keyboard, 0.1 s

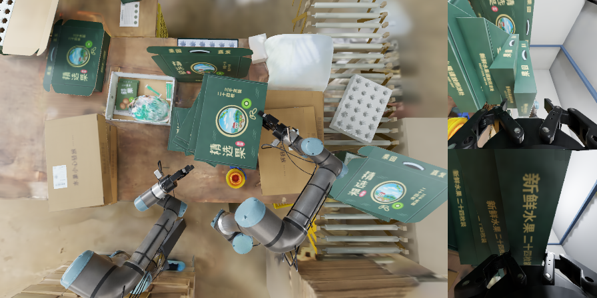R 175 861 252, -79 0 61, 0 -100 1, 66. L -162 865 -10, 80 0 60, 0 -100 0, 87. Camera 1225, 0 100 9, 100 0 0

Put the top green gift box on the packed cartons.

R> w1 x41
